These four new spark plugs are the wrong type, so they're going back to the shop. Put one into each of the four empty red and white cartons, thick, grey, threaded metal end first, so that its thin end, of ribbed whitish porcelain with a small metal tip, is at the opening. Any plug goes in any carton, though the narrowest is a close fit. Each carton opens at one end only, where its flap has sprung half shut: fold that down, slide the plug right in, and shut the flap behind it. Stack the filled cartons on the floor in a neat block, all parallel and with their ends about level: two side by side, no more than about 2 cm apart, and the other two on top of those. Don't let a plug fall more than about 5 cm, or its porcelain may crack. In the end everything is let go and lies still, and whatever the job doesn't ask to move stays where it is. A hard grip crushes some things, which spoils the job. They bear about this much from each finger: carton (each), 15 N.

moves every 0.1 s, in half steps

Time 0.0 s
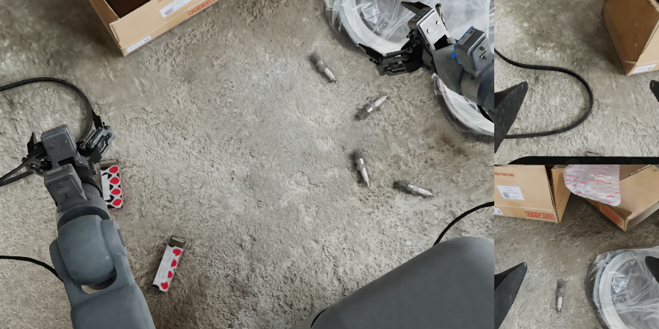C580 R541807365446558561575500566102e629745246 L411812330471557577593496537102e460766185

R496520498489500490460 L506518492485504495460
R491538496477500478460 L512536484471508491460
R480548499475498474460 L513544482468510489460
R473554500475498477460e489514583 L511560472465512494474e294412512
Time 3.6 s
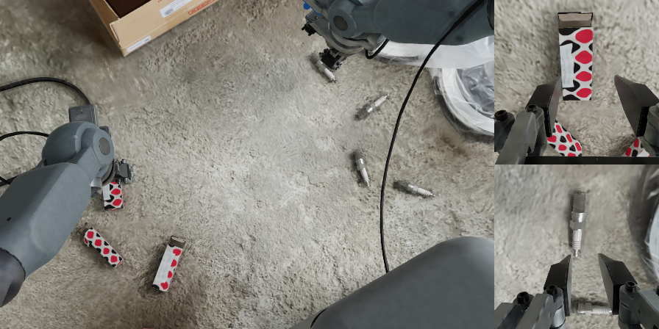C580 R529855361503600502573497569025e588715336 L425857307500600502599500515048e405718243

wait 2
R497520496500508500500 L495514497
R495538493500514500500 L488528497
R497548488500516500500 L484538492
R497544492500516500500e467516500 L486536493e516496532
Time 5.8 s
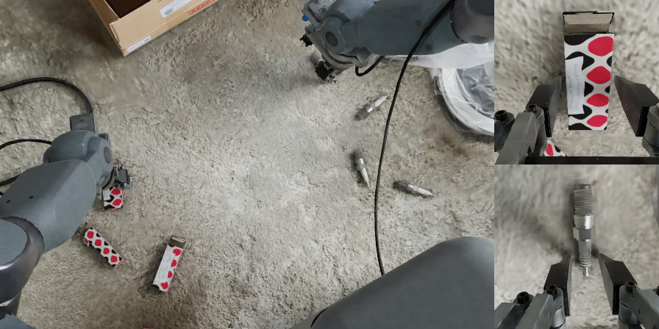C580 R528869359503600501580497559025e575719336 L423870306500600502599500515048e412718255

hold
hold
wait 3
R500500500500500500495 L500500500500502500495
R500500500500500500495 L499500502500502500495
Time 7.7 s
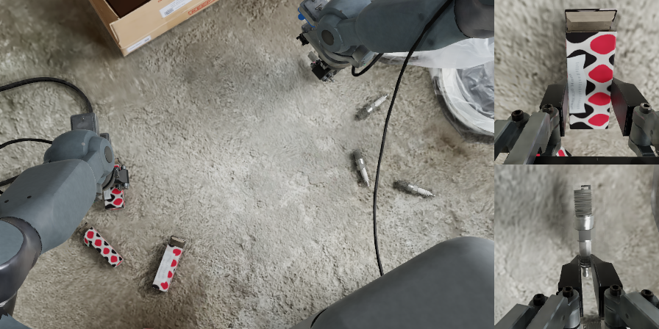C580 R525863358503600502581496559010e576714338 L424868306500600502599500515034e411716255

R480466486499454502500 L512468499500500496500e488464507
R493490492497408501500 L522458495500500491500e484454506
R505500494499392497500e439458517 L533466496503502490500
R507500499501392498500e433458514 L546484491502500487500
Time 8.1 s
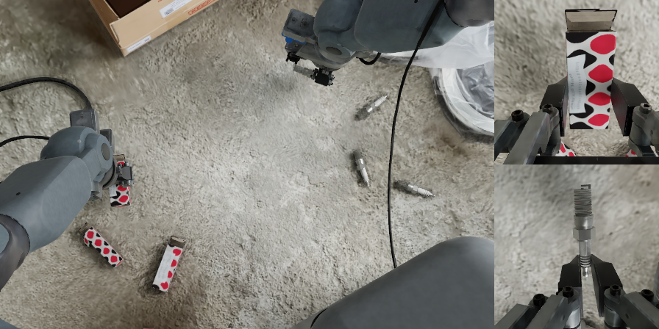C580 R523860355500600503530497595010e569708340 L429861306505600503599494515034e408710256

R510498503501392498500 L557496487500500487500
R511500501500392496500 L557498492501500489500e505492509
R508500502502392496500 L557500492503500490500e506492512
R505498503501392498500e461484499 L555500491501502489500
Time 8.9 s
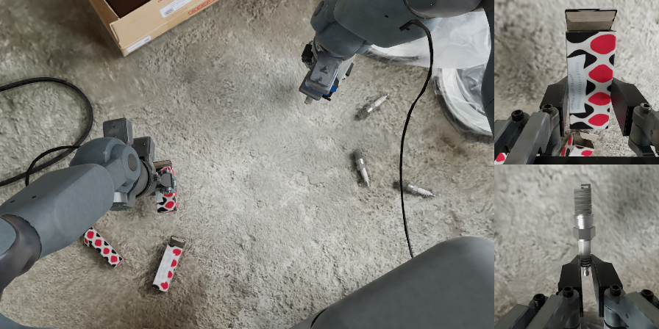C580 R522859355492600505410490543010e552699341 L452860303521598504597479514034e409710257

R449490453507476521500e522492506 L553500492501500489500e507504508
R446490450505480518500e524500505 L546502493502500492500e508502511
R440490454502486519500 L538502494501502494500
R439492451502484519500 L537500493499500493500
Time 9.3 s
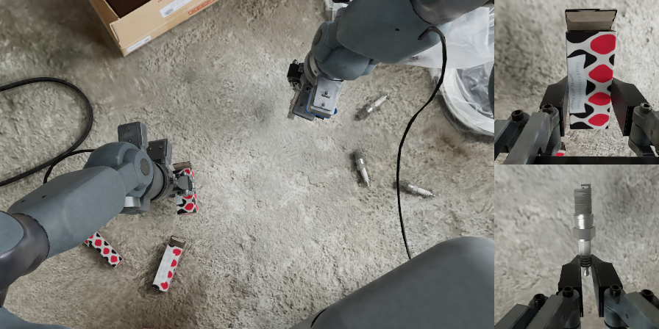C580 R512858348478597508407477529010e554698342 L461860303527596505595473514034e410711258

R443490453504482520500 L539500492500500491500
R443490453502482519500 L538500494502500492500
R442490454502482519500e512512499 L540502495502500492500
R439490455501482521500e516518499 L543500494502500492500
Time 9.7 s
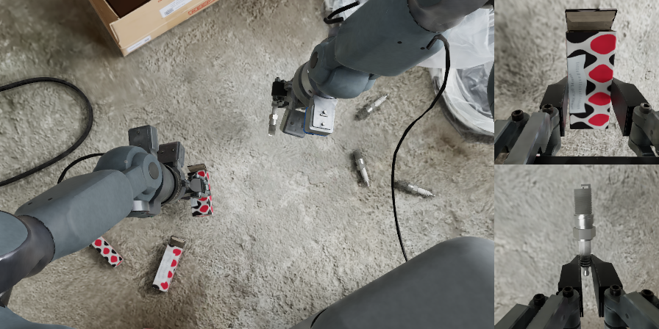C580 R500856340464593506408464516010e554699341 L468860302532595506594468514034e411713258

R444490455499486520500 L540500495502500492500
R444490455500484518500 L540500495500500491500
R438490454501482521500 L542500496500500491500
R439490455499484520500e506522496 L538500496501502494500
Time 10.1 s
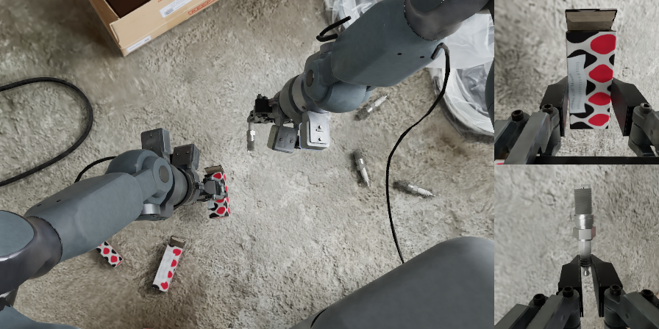C580 R489854332451587502413451504010e554701341 L476860301537593506592463513034e412715258

R447492459498484517500e511526496 L530500497501500494500
R450492465498486517500 L526500497501500494500
R456494472498488517500 L519502498501500494500
R464496474498490513500 L514502498
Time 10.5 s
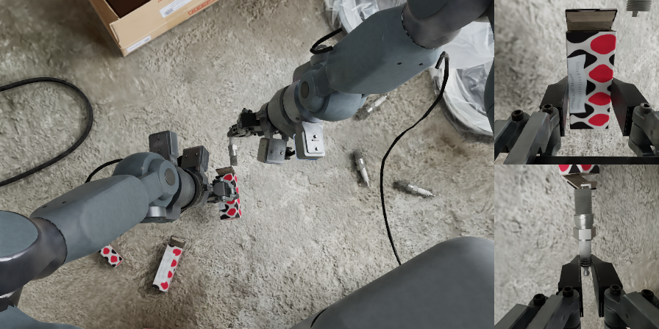C580 R480853326442582496418442496010e554705340 L481860300541591506590459513034e413716258

R477498484498494508500 L507502499
R478498485e506514496 L504500500
R482500487e508514497
R482500487
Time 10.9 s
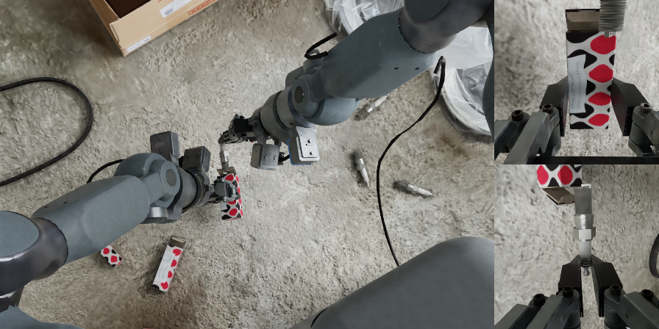C580 R476852323440580494420440495010e554707339 L481860300541591506590459513034e413716258

R486500489
R486502489
R484500488
R486500489e508514497
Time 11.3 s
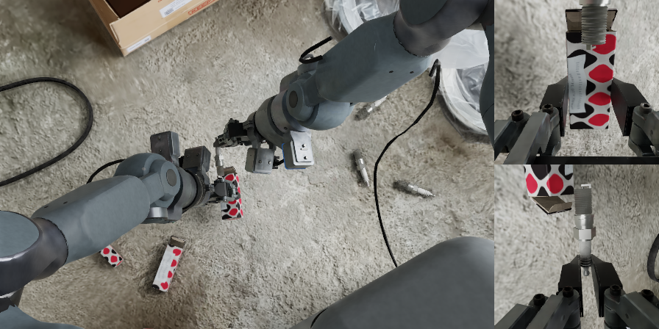C580 R474853321440580494420440495010e553708339 L481860300541591506590458513034e413716258

R488500492e512512497 Le503494508
R495500496 Le503494508
hold
hold
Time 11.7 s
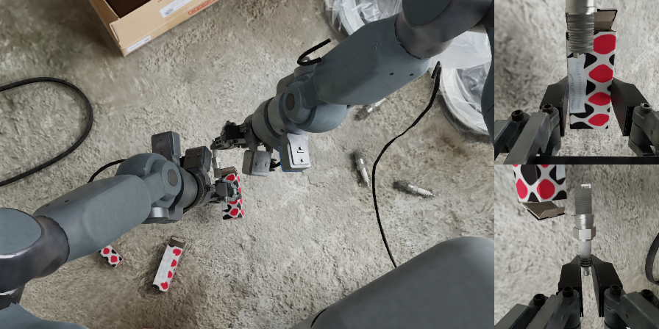C580 R473853321440580494420440495010e554710339 L482860300541591506590458513034e413716259

hold
hold
hold
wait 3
R500498504506498501490
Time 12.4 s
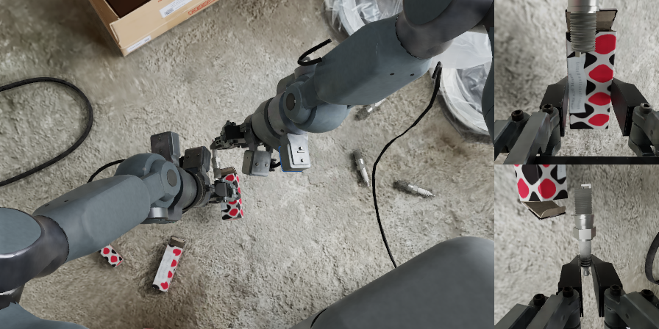C580 R473853321440580495420440495010e554710339 L481860300541591506590458513034e413716259

R501496512513494502491
R503496508511494501491
R502496510513496502491
R502494510514494502491e508502502
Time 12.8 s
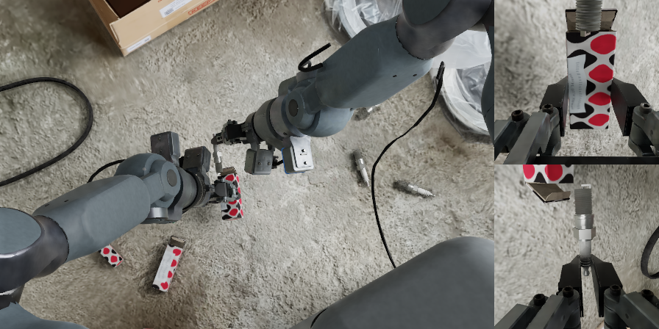C580 R473852323439579500421440486010e554709339 L481860300541591506590458513034e413716259

R503496504508494502491e513502502
R503500504511494501491
R501504503519492502491
R504510500513494502491
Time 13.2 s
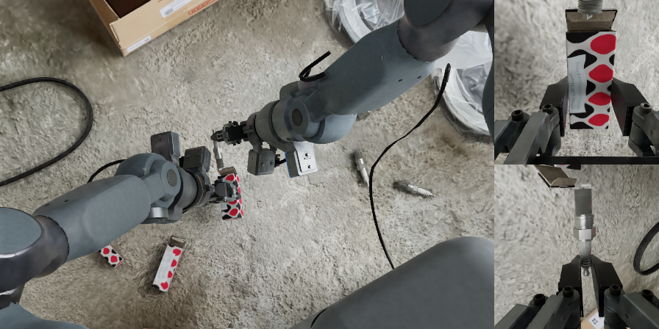C580 R473852325438578505423440477010e555710339 L481860300541591506590458513034e413716259

R509514495
R505512503
R504512506e512514497
R505514504e515516496
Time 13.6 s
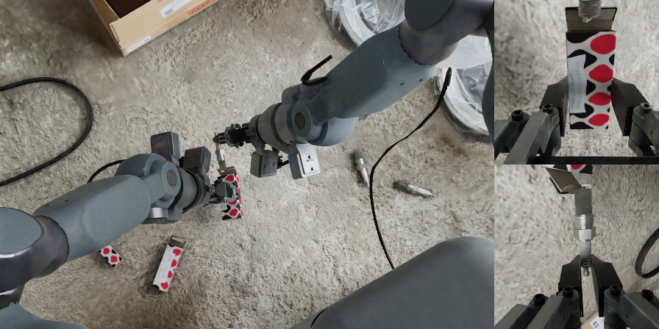C580 R474854325437578505424440475010e555712338 L481860300541591506590459513034e413716259

R508516506
R507514503
R507512503496502498491
R507514503494502499491
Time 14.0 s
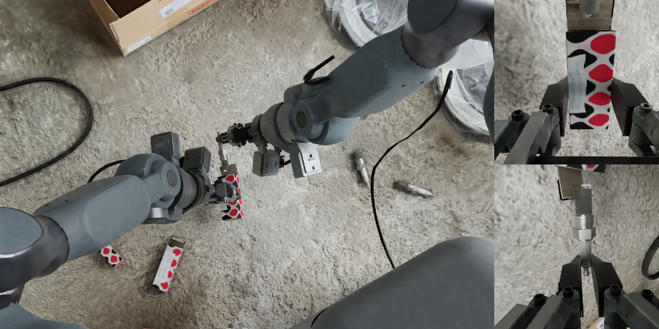C580 R475856326438578504423441477010e557714338 L481860300541591506590459513034e414716259

R506514505494502499491
R507514508496502500491
R506514505496504500491e515516496
R508514506494504499491e516516494
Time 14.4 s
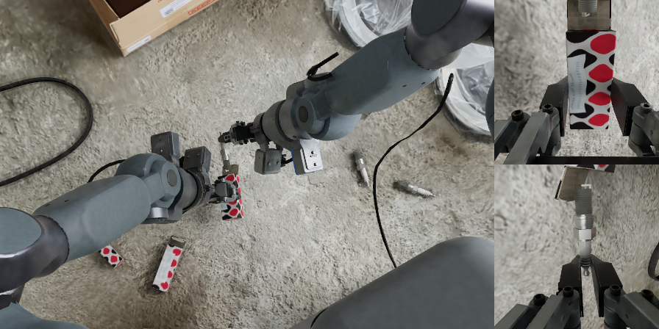C580 R476859326438579502423440481010e558716337 L481860300541591506590458513034e414716259

R503506504490506497491
R499498502487506498491
R496492498492504498491
R496490498
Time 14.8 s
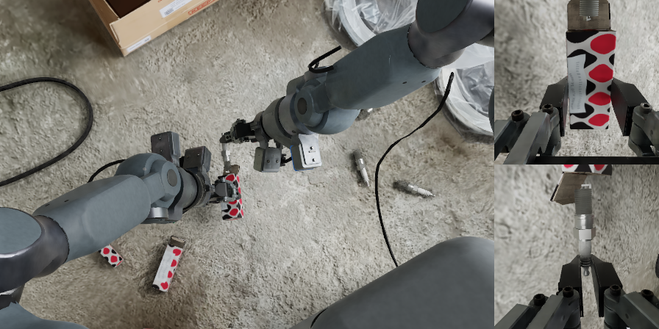C580 R477859325439580499421440487010e560716337 L481860300541591506590458513034e414716259

R495490496
R497496492
R500498496
R500500491
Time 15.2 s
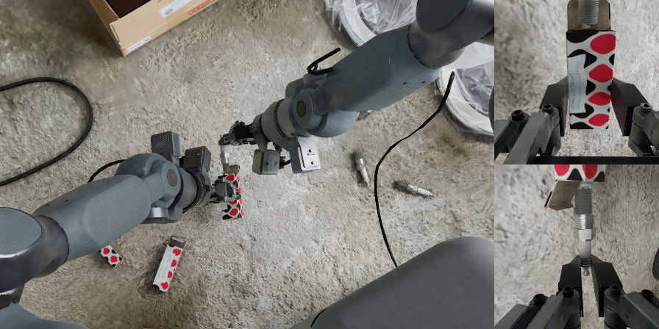C580 R476858324439579499421440487010e560716337 L481860300541591506590458513034e414716259

R502500487
R502502486
R502502486
R505504485e510508498
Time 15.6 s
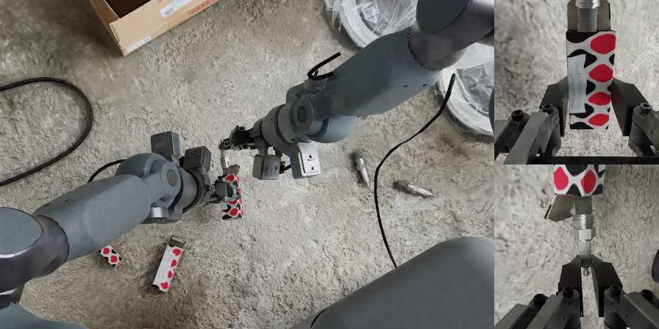C580 R477858322439579499421440487010e560716337 L481860300541591506590458513034e414716259

R503504484e511510496
R503504484
R502500487
R502500487
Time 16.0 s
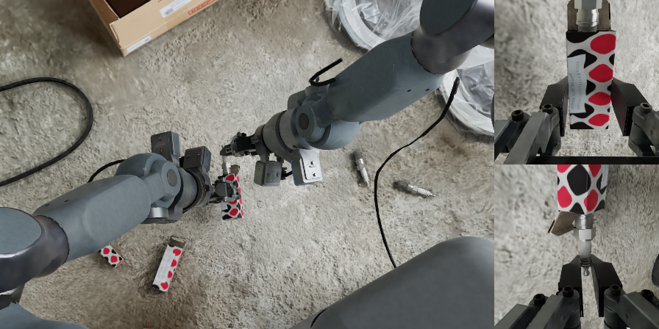C580 R477859319439579499421440487010e561718337 L481860300541591506590458513034e414716259

R502500486
R502502486
R503502484496502500491
R503502484493502501491
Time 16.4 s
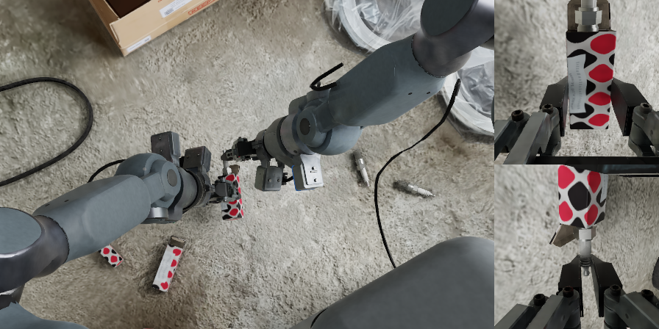C580 R478859316439579498421440489010e562718336 L481860300541591506590458513034e414716259

R502502483491504500491
R501502489494504499491
R501500489496502500491
R502500486496502500491
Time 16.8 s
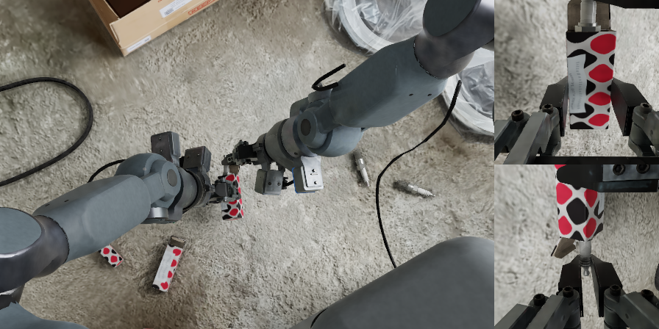C580 R478859314439579497421439493010e562719336 L481860300541591506590458513034e414716259

R502502487
R500500487496500500491
R500500487494502499491
R500500491
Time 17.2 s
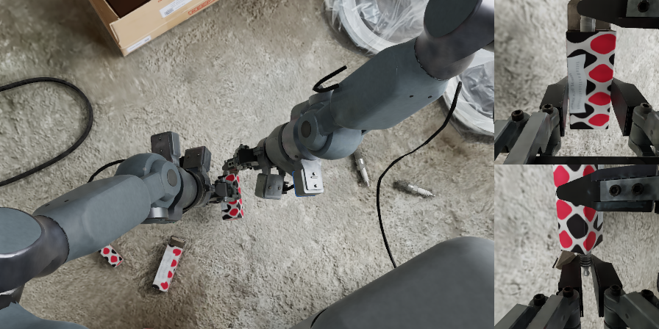C580 R478859312439579495421439495010e563719336 L481860300541591506590458513034e414716259

R501500494
hold
hold
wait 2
R500500500500500500514
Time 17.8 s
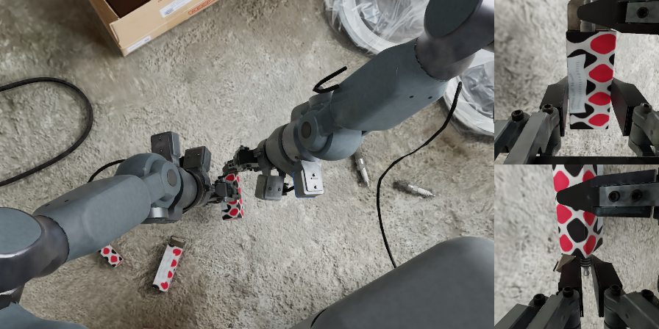C580 R478859311439579494421439496010e563719336 L481860300541591506590458513034e414716259

R500500500500500500509
R500500500500500500508
hold
hold
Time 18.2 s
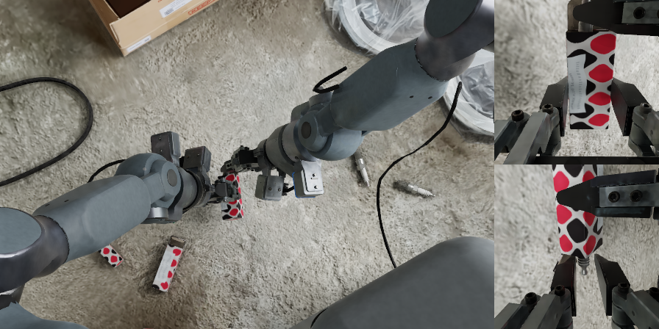C580 R478859311439579494421439496018e563719336 L481860300541591506590458513034e414716259

hold
R498502514489492499500
R496506527477482498500
R491506551477480498500
R491508560479482497500
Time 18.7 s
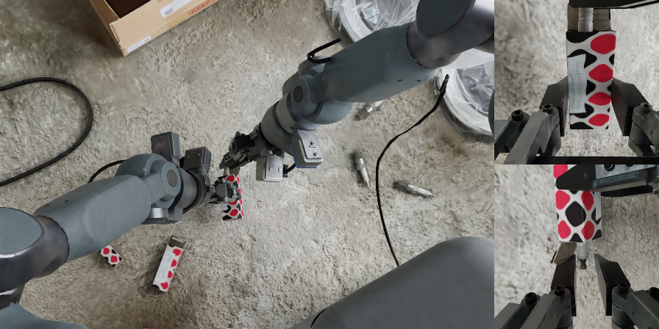C580 R478860313443577473420440497018e560719336 L481860300541591506590458513034e414716259

R495506542490490497482
R500506529500498500482
R501504503500500500490
R503504499
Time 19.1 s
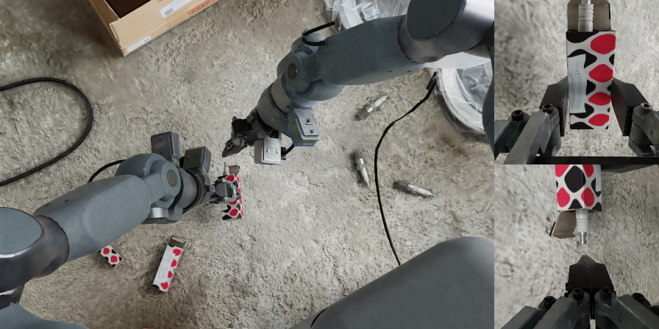C580 R477860318444577470420440496000e558720335 L481860300541591506590458513034e414716259

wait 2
R501502479
R504502460
R506500452
R507500463e519508498
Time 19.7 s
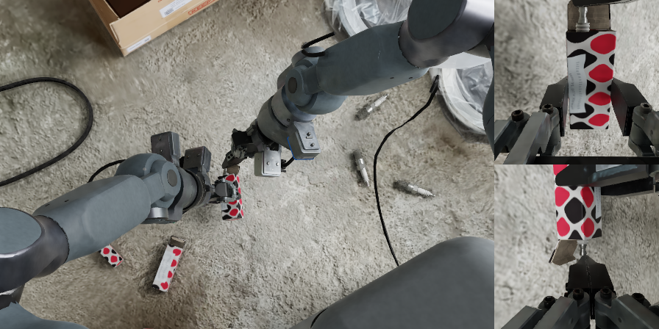C580 R477861312444577471420440496000e558720335 L481860300541591506590458513034e414716259

R507502477e519508498
R501498485
R499498493
hold
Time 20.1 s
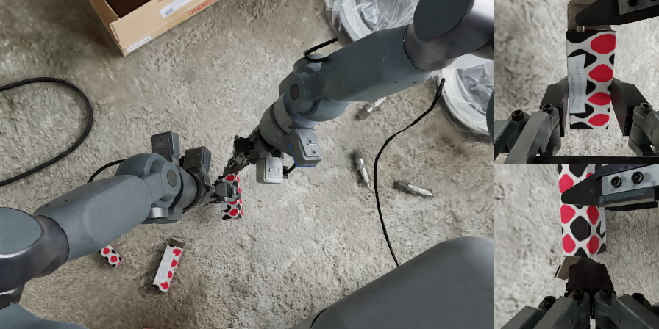C580 R478861310444577470420440496000e560721335 L481860300541591506590458513034e414716259

R507496523
R513494546
R524512552
R530530539
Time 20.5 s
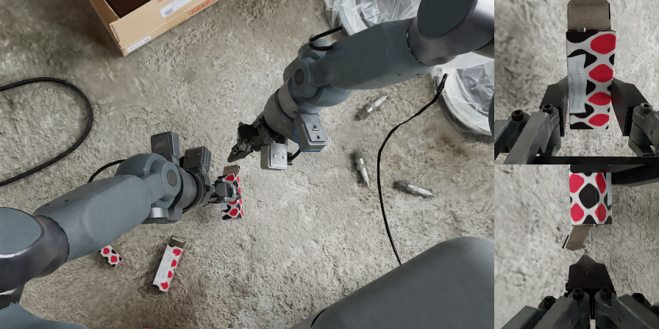C580 R481862316443577470420440496000e561721335 L481860300541591506590458513034e414716259

R530536497
R523530471
R501498474e516504499
R489472486e518486509
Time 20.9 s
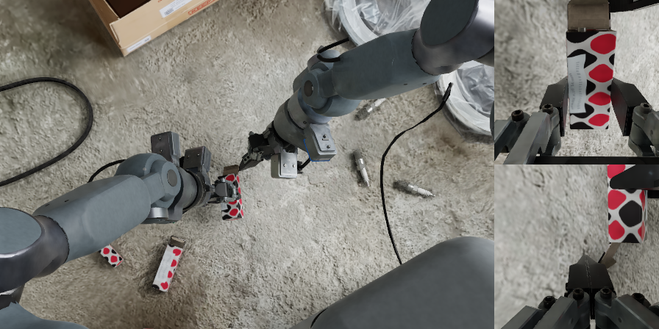C580 R484865312445578470420441496000e563724334 L481860300541591506590458513034e414716259

R477458502
R477456502
R481468489
R483478481
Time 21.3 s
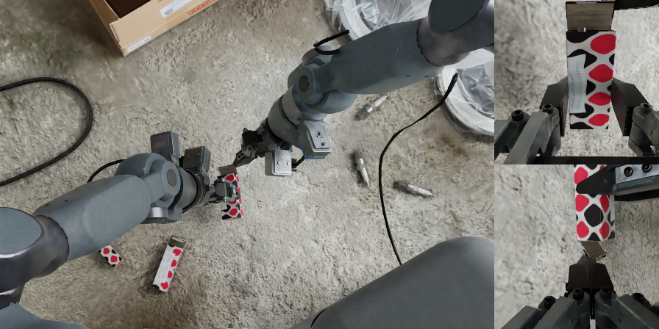C580 R482859312444578471420441496000e564720336 L481860300541591506590459513034e414716259

R488488479
R493492479
R495496487
R496496494
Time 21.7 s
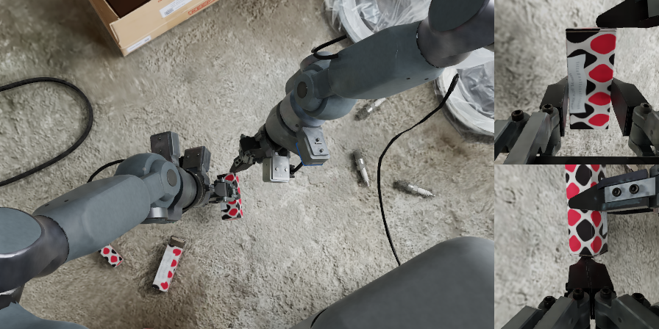C580 R481858310444577471420440496000e565719336 L481860300541591506590459513034e414716259

R505482518500500500524
R513470537500500500524
R532460544503512495520 L511504490498492508500
R550460535505522489506 L523506480498484517500
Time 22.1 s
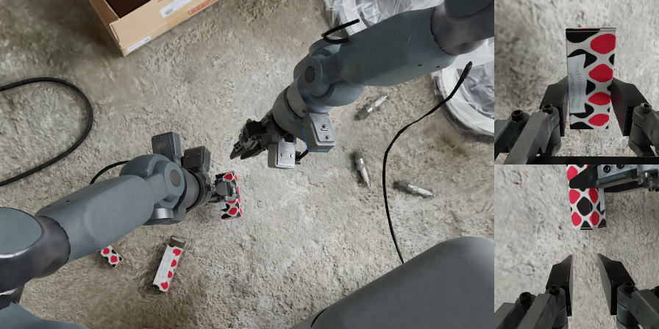C580 R485853317445580475418443500023e570714338 L481861300536593508591463517034e414716259

R552460512503522490500 L537504469498484517500
R554478493501520489500e565478503 L549504459497486516500
R565496485502522487500e564492495 L555506455495484515500
R569502477502522487500 L560508453495484515500
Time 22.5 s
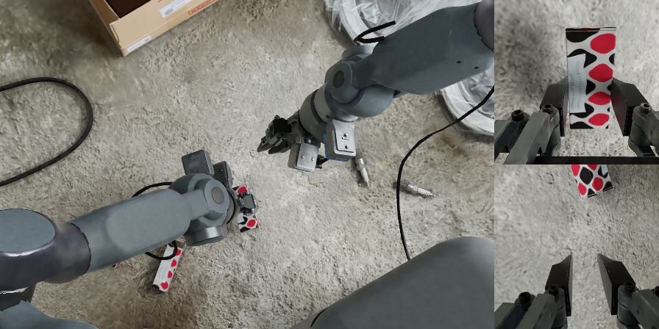C580 R498850318449585486414450512024e582709339 L488863294522597510592476530033e417720260

R568504473501522489500 L557508452494484517500e529550494
R570506474502522487500 L557508452494484517500e533556491
R575510474500522487500 L560508453495484515500
R569508476499522488500 L552508461492484516500
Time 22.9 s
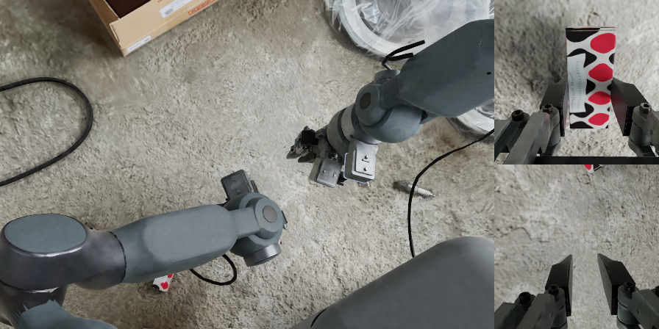C580 R512852314455589496413457525024e591709337 L497865285507599508590490542033e424730260

R573508477500524487500 L540506468491484518500
R573508477498522486500 L532506475494482517500e545552490
R571508477498522486500e547506480 L519504485496490509500e522542477
R573510482498522486500e548508479 L511504487
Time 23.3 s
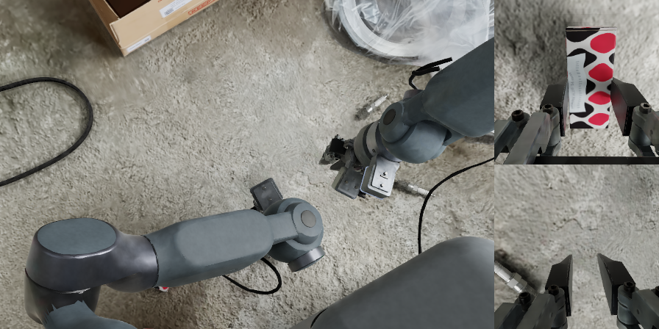C580 R527854311464593502414466539024e599709334 L503865281498600505587499550033e431737259

R569508477497522488500
R567506481499522488500 L496502498
R569508482497524488500 L496502498e496514480
R567508481497522488500 L496502498e496518476
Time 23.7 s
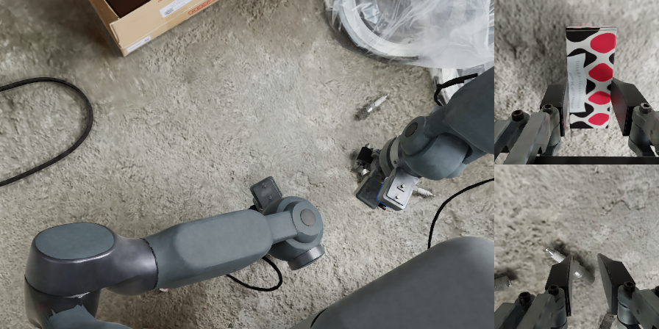C580 R541856307475597506419475553024e606710330 L502865281498600505587499550033e431738258

R565508485497522488500 L500502496
R568506484497522488500
R569508486497522488500
R565508485496522489500e538502476
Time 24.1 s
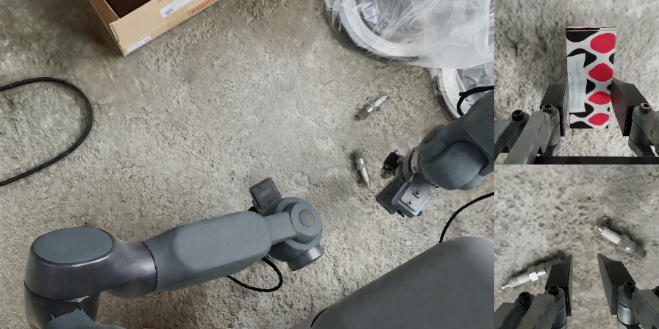C580 R555858304485599507426484566024e612710327 L502865281498600505587500550033e430739256

R560506487496520489500e535502477 Le498516477
R553506488495516491500 Le497518474
R537504491496512494500 L500502496
R526502497500508496500
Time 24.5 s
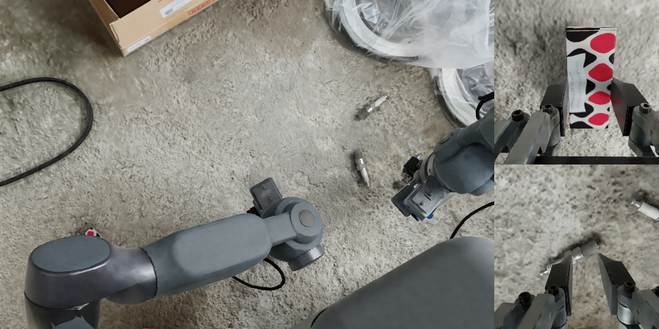C580 R565859301491599505433490573024e617710324 L503865281498600504587500550033e430741254

R522502500500510496500
R521502499498512495500
R518502500498510495500 Le499514479
R515502501498508495500 Le497514479
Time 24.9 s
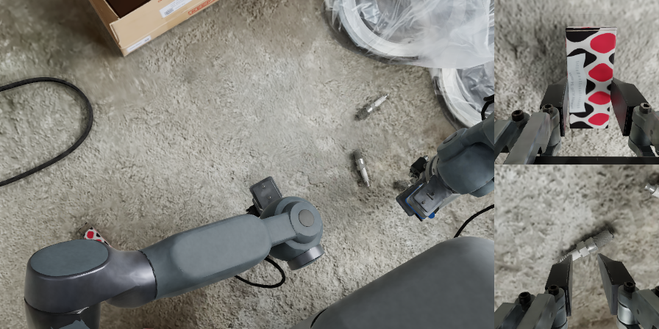C580 R568859301495600505437493578024e618710323 L502865281498600505587500550033e430742252

R516502499497508496500
R515502501497508496500
R517502502498508495500
R513500502499506497500
